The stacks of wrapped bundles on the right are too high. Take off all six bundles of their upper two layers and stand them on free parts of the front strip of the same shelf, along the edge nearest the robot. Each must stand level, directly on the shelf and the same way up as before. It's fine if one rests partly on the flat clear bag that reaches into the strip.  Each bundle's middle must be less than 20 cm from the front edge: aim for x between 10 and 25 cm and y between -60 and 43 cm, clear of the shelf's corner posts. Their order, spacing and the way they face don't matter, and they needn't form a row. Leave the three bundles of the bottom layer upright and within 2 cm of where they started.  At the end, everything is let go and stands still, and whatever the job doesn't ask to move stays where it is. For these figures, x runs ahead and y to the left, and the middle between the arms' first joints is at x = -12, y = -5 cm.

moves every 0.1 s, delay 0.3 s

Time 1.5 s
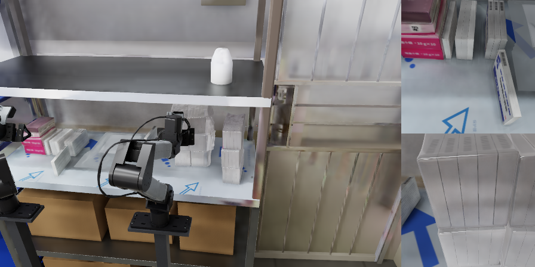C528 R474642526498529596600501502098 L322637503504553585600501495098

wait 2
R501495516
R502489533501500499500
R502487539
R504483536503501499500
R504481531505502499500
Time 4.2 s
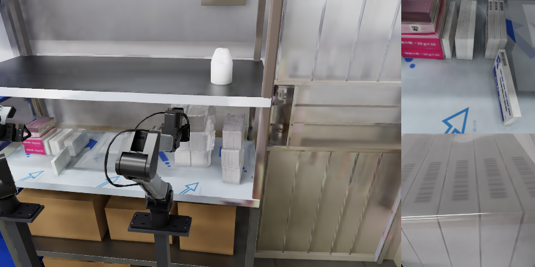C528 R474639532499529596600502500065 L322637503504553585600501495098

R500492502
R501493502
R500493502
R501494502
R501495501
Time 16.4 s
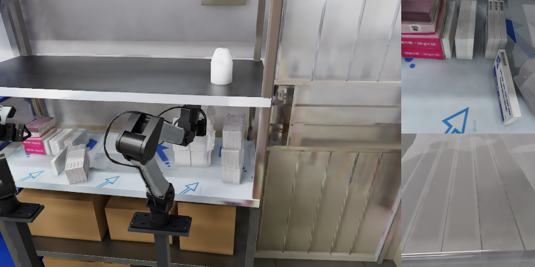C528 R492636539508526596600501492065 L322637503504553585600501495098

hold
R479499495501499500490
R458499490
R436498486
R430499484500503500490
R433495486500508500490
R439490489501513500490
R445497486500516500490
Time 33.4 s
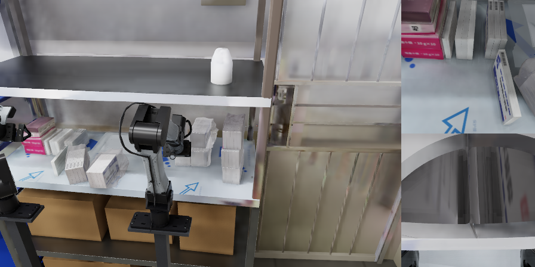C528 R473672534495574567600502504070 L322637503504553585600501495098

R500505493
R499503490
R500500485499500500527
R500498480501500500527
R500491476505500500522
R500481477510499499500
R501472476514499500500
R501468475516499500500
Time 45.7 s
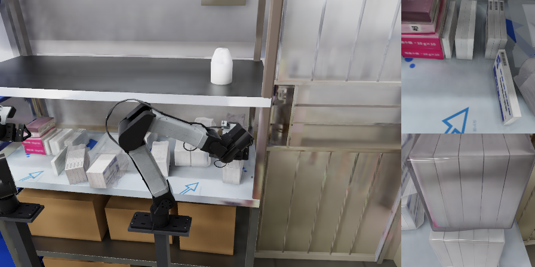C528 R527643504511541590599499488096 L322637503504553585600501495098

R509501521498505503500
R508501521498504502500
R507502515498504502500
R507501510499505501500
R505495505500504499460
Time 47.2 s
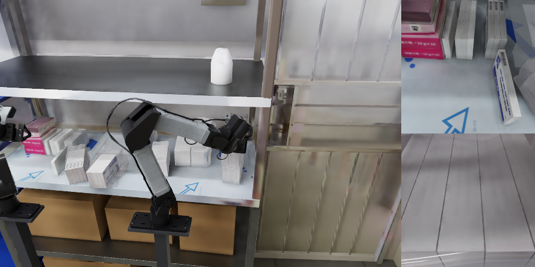C528 R530641507516544588598506480068 L322637503504553585600501495098

R492490502503496497490
R493491502503497497490
R494490502503498497490
R495492501503498497490
R497495501502498498490
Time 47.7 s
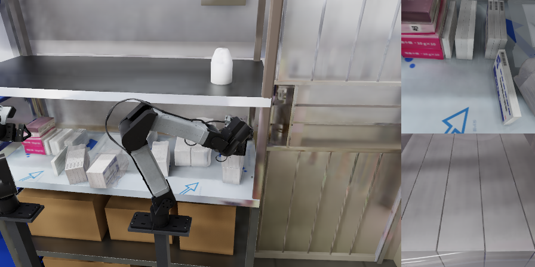C528 R529640506515543589598504482068 L322637503504553585600501495098

R498500501
R499503500
R500503500
R500503500
R500503500
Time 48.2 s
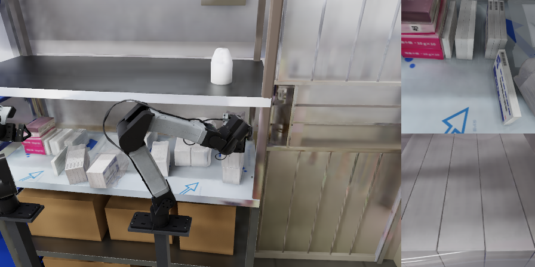C528 R528637506514540591599502484068 L322637503504553585600501495098

R500503500
R500503500
R500502500
hold
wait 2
R481499503
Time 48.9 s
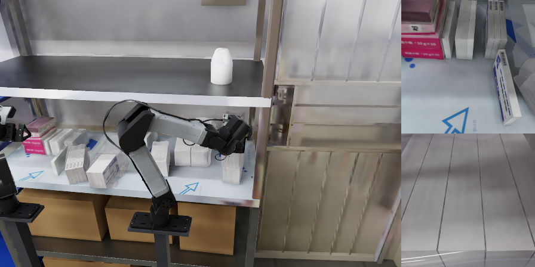C528 R528638506514540590599502484068 L322637503504553585600501495098

R461497506
R440493508
R432490509499502501490
R430497507498504503490
R434504505497506505490
R443509502496509505490
R452510500496511505490
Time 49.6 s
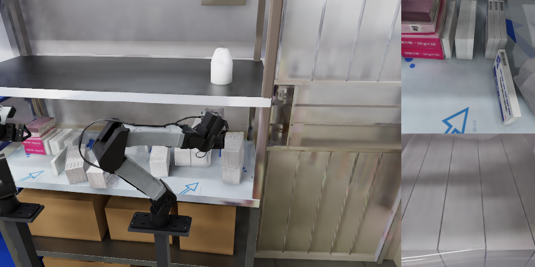C528 R501635510507539592600498493068 L322637503504553585600501495098

R463511499496512503490
R470512498496513502490
R474516498495514501490
R475518499496514499490
R474520498497515498490
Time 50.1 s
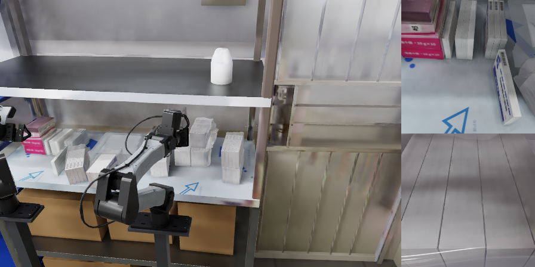C528 R468638511495542591600501505068 L322637503504553585600501495098

R472522498499515497490
R469522496502515497490
R467522493504516497490
R468526489505517498490
R470529488508517499490
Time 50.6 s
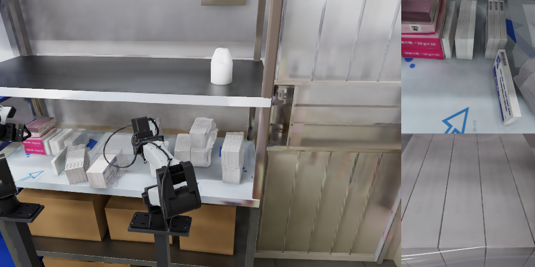C528 R443649508488550586599499514068 L322637503504553585600501495098

R481535486510519500490
R490541484511520501490
R503540487513521503490
R510537491514521506490
R513522499515518509490
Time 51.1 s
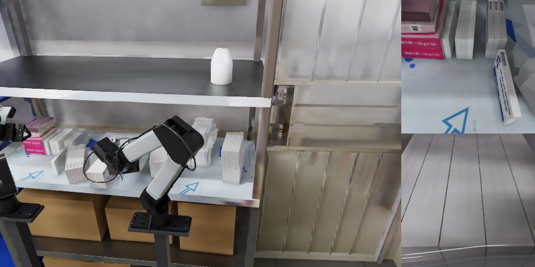C528 R423670500494555584599492513068 L322637503504553585600501495098

R510511504515515509490
R513505504511510504490
R514500503508507499490
R514498502506506498490
R513497502505505497490
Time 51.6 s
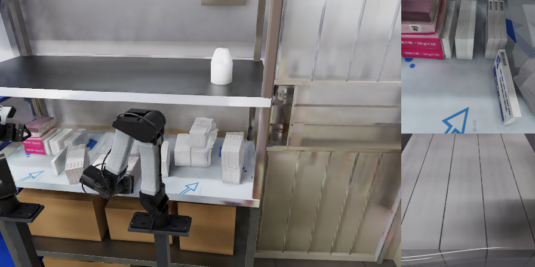C528 R421683497501548588600502498068 L322637503504553585600501495098

R513497502505504497490
R512497502505504497490
R512497501505504496490
R508496502505503497490
R504495502504502499490
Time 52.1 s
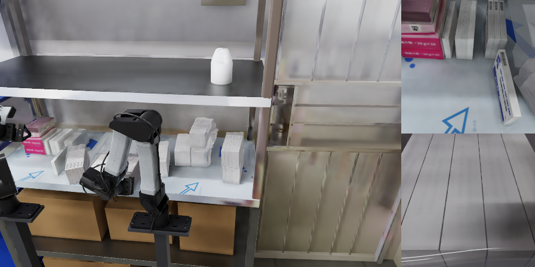C528 R423683497502547588600503496068 L322637503504553585600501495098

R501495502503501500490
R499494502503501500490
R499495502
R499496502
R498497501
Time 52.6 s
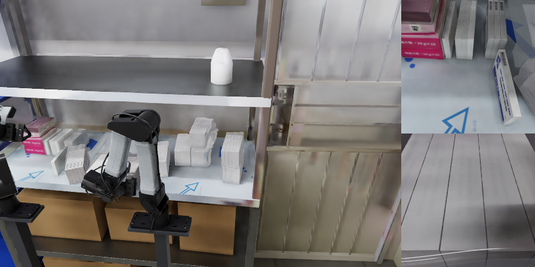C528 R425683497506545589600500494068 L322637503504553585600501495098

R497498501
R497498501
R497499501
R497499501
R497499501
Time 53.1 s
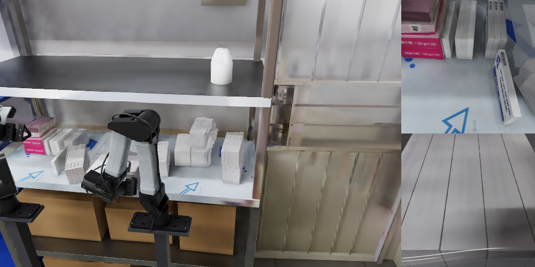C528 R425682497507543590600500493068 L322637503504553585600501495098

R497499500
R497499500
R497499501
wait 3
R496497501500499502530
R492494502501500504530
R491490496500499504524
R492490488499498504500
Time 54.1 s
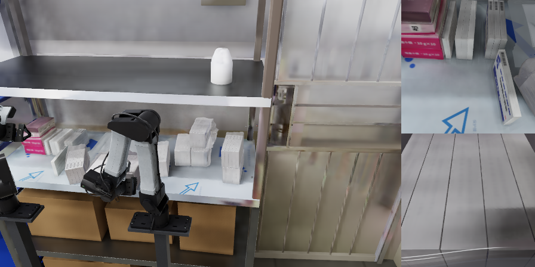C528 R425682498506543590600501493072 L322637503504553585600501495098

R493487480497499505500
R493484476497500507500
R495471481496502512500
R499460486496504515500
R514458499493506514500
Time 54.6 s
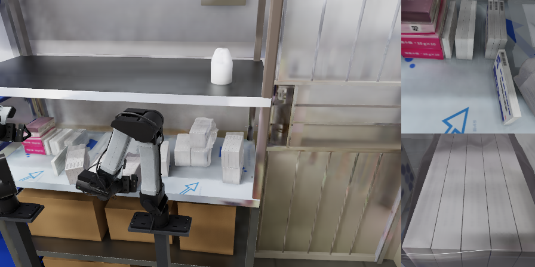C528 R422674492506542591600495496096 L322637503504553585600501495098

R527464509489507511500
R546482517483507504500
R555497519478505498500
R558510516476501494500
R555519512474496493500
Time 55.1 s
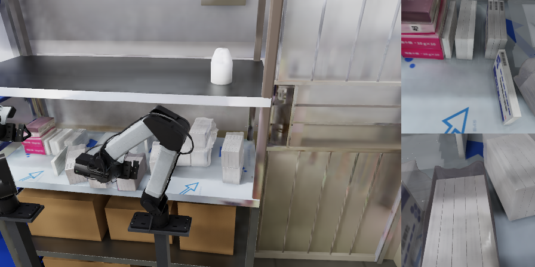C528 R431655496509545589598512484096 L322637503504553585600501495098

R551526506475492493500
R545528503476489496500
R540529499478486498500
R535529498481484501500
R532527496484483503500
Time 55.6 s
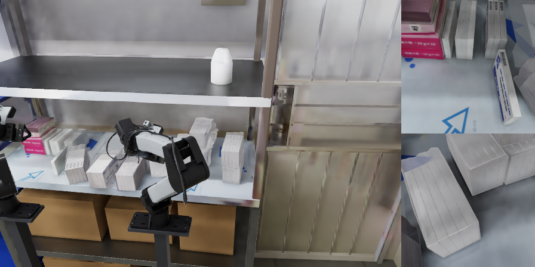C528 R462651506526559577593507463096 L322637503504553585600501495098

R529526497487482504500
R530518497492481505500
R532511499496481505500
R534509496500480505500
R536506495504479504500
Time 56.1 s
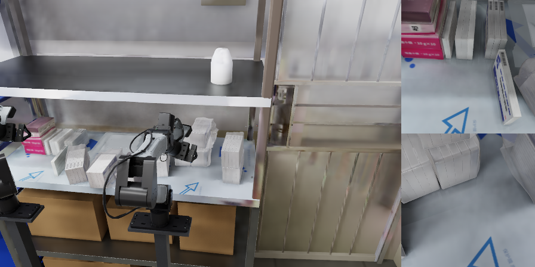C528 R490655505533568565590497457096 L322637503504553585600501495098

R540505492508477503500
R541505491512475502500
R537502495516473500500
R532498501519471497500
R514490510519475496500
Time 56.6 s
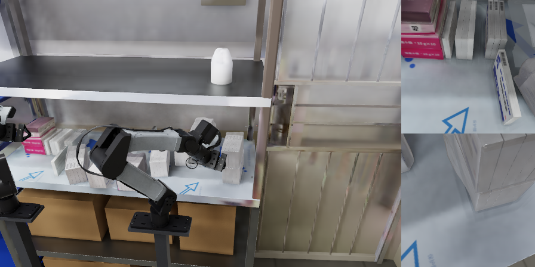C528 R517662495530574561590498457096 L322637503504553585600501495098

R498486515516480496500
R488484516513485498500
R489486513511490500500
R490489511510492502500
R490492509509494503500
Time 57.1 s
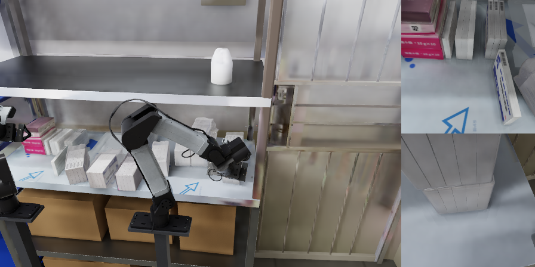C528 R527664493519568571597499475096 L322637503504553585600501495098

R491493508508495503500
R492494507507496503500
R493496506505497503500
R495498504504498502500
R497499502
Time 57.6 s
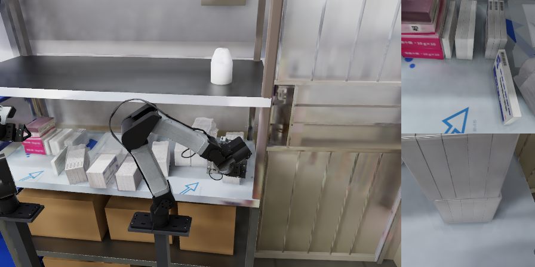C528 R526662494516563576598500479096 L322637503504553585600501495098

hold
hold
R500502499
R500502499
R500502499
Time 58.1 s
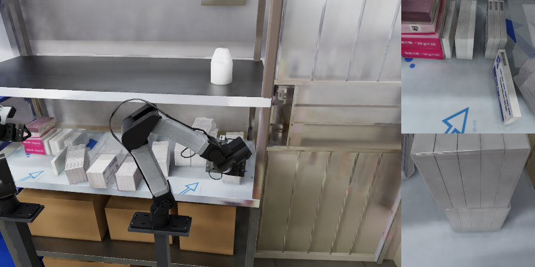C528 R525661495514561578598502482096 L322637503504553585600501495098

R500502499
R500502499
R499502499
R499502499
R499502499
R503503512
R507503525499501501500
R506505529498502503500
R507504527498504504500
R510499523498504502500
R511497522499504501500
R513494523499503499500
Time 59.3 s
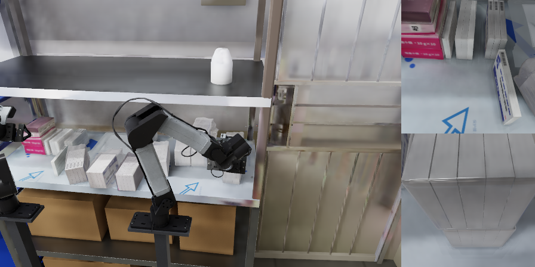C528 R526663504513561578598503482096 L322637503504553585600501495098

R512493523
R511493518
R510493513500503499500
R509487508501503497460
R507482506502502495460
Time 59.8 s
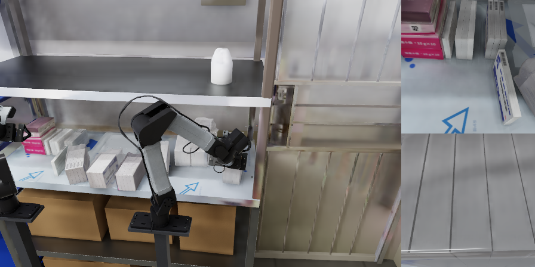C528 R528664511512562578598504481096 L322637503504553585600501495098

R504478501503501495460
R502475497504501495460
R499476491504501495460
R497479486504500496460
R495481482504499497490
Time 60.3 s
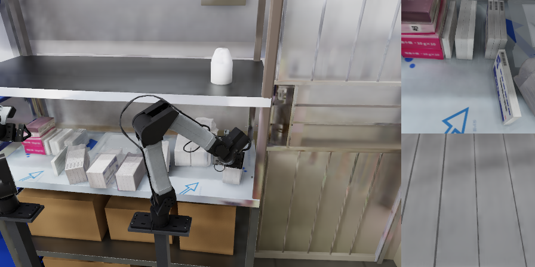C528 R528663511513562577598505479069 L322637503504553585600501495098

R493482481504496497490
R494482490504495495490
R495482500505494494490
R496484505505494494490
R496486505504495496490
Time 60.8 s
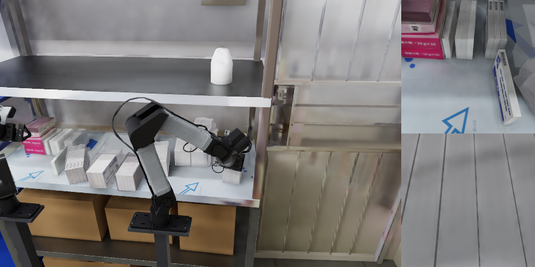C528 R529660502516563576596506474068 L322637503504553585600501495098

R497486504504496496490
R497486504504496496490
R498487504503497496490
R499491503502498498490
R500495502
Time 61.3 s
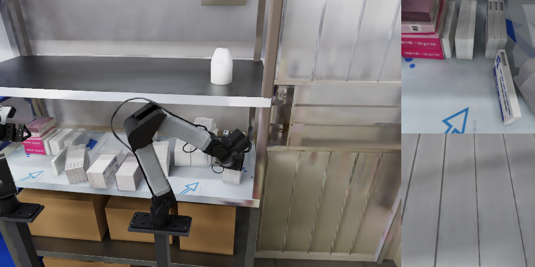C528 R528659503515561578597504477068 L322637503504553585600501495098

R501497501
R502497501
R502497501
R502497501
R502497501
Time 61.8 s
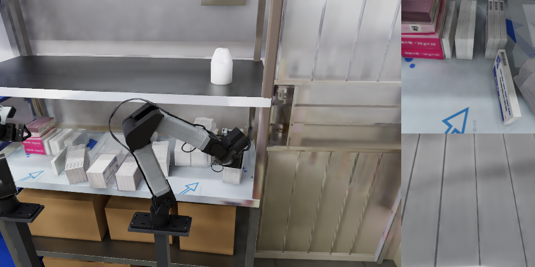C528 R527657503515559579598503479068 L322637503504553585600501495098

R502497501
R502498501
hold
hold
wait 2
R479504498500497500490
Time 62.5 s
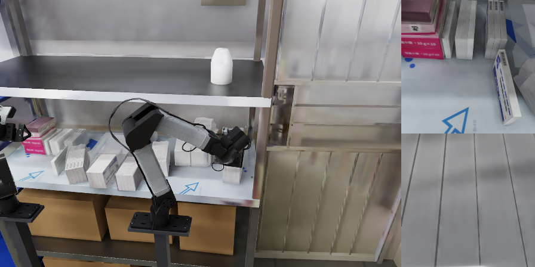C528 R527656503515559579598503479068 L322637503504553585600501495098

R458508497500493500490
R432518495500487501490
R416531496499481503490
R413545496497478503490
R415551496497476503490
R427558494496479503490
R438561493496482504490
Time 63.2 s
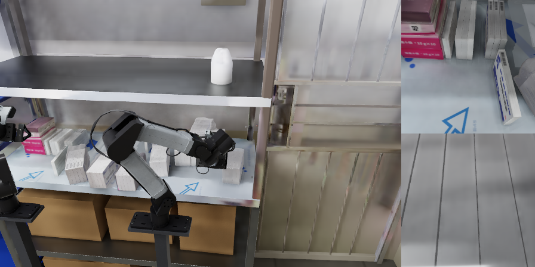C528 R501662501500559581600501498068 L322637503504553585600501495098

R462552495497489502490
R478543495498494501490
R489529495498498502490
R489522492496499504490
R489516493496499503490
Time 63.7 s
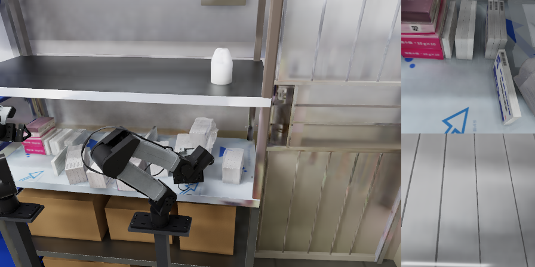C528 R485677501487559580599499517068 L322637503504553585600501495098

R490514493497499503490
R490514493497499503490
R491514493497499503490
R493511494498500502490
R496507497
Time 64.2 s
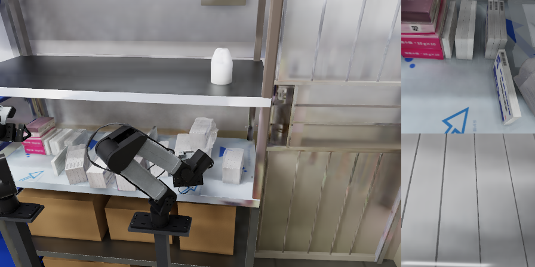C528 R484680501486560579598500518068 L322637503504553585600501495098

R498503499
hold
hold
hold
hold
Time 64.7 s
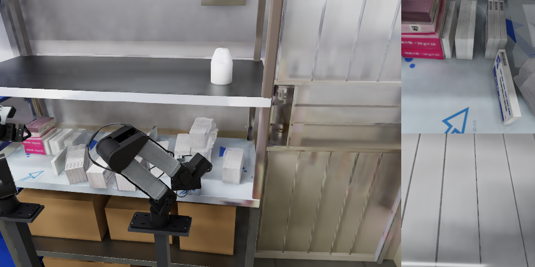C528 R482683499484561578598503518068 L322637503504553585600501495098

R504496502501500499529
R506492505502500498529
R510486498502501497524
R513482492501502496500
R514473485501501495500
R514467482501499493500
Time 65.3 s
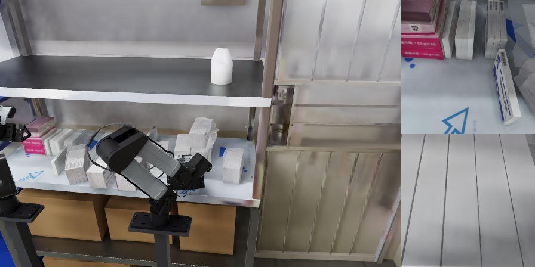C528 R482682499484561578598503518096 L322637503504553585600501495098

R510454489501496492500
R508445497502494490500
R510449513502497492500
R512461525501501496500
R514478539500508502500
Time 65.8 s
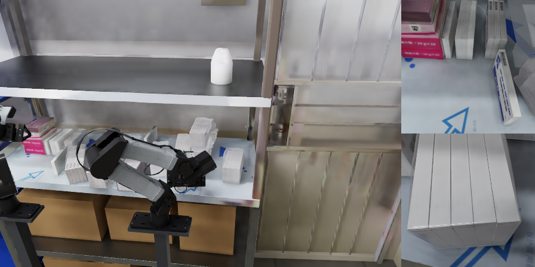C528 R484668493485563576598501518096 L322637503504553585600501495098

R520489548498516507500
R521502555496523511500
R523509558495528512500
R526511557497530510500
R530510554498531508500
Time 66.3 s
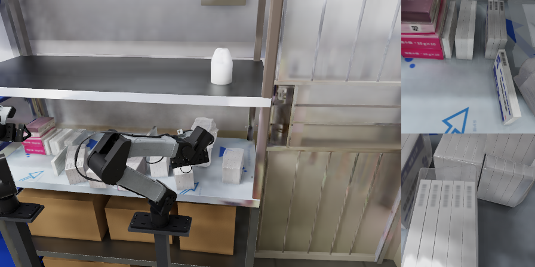C528 R486659514489556582598494518096 L322637503504553585600501495098

R527504534498525505500
R523501515497519503500
R519498504499513500500
R515495504500509499500
R512496503499507499500
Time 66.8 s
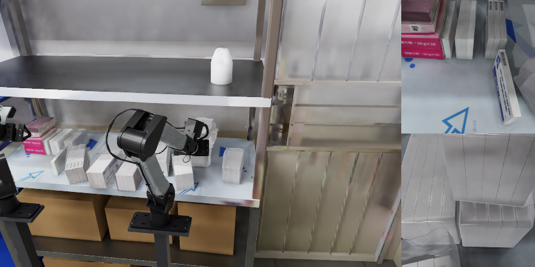C528 R490663530501557582600503497096 L322637503504553585600501495098

R510497503499506499500
R508498502499504499500
R505500501
R503500500
hold
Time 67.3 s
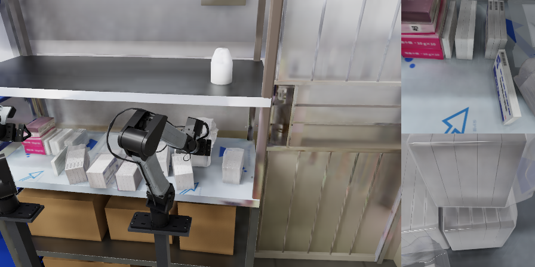C528 R493661531507557582599502490096 L322637503504553585600501495098

hold
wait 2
R500500514
R499501527500501500500
R500501532500502500500
R502500529500504500500
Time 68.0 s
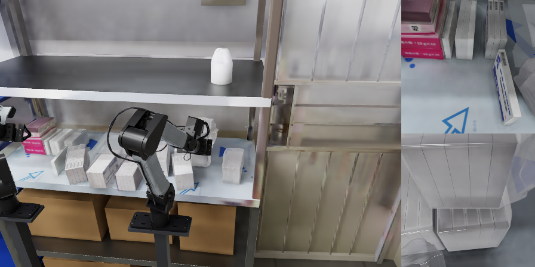C528 R494662532508558581599502489096 L322637503504553585600501495098

R505499525501504500500
R505499523501503499500
R504500521
R503500521
R503498516
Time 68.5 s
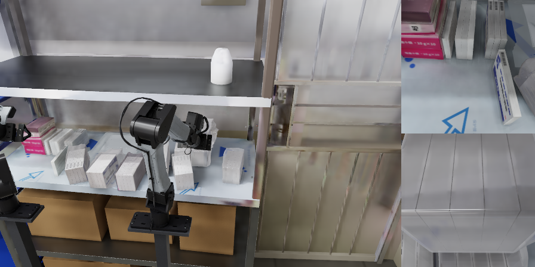C528 R494662544509559581599502487096 L322637503504553585600501495098

R501498510
R499495503502500500460
R497493498503500500460
R496491492503500500460
R495489487503500499460
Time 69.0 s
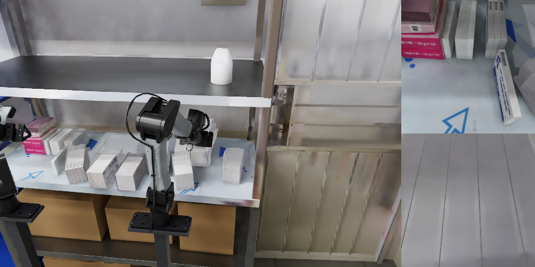C528 R496663549510559580599502486076 L322637503504553585600501495098

R494486481504500499460
R495483479505500499460
R495483478505500499490
R496484478504499499490
R498489483503499499490
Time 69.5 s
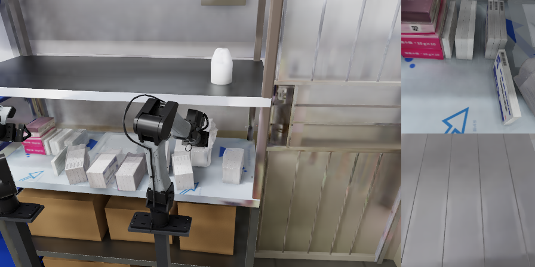C528 R494660546510558581599502486066 L322637503504553585600501495098

R498493490503499499490
R496496494503498500490
R496498495502498500490
R496497495503498500490
R496496496503498500490
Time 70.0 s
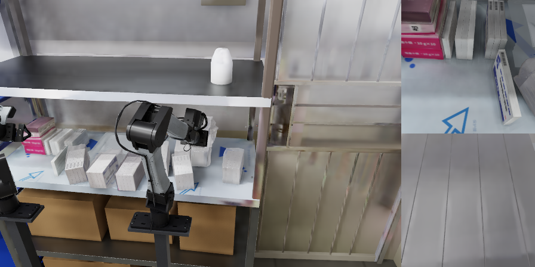C528 R494657541512557582599501484066 L322637503504553585600501495098

R497496497503498500490
R499495500
R499497500
hold
hold
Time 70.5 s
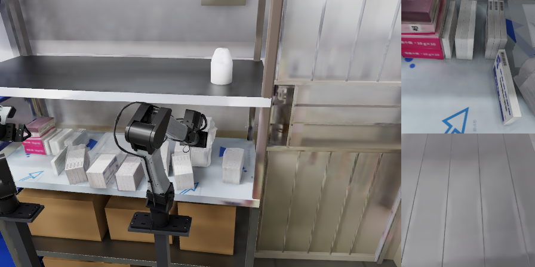C528 R493657540511555583599502486066 L322637503504553585600501495098

hold
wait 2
R508498482499497499490
R516496464498494499490
R523492447499488498490
R521488443501481497490
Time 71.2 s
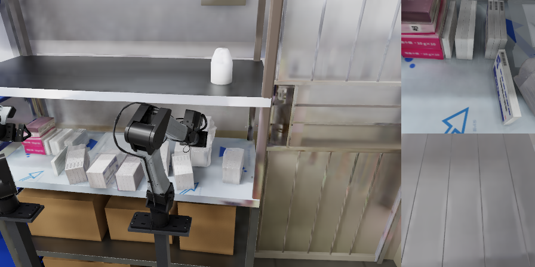C528 R496656536510555583599502486066 L322637503504553585600501495098

R513493445503476498490
R506496451505473498490
R502491460508473497490
R504485467511474494490
R501493470512478494490
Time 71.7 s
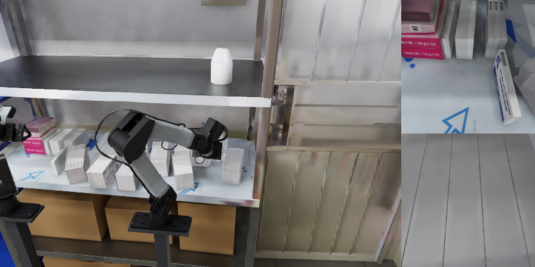C528 R507659508499562578600508495066 L322637503504553585600501495098

R498505469511482495490
R495523476509485495490
R497535485507488493490
R495541500506490494490
R491544510505493498490
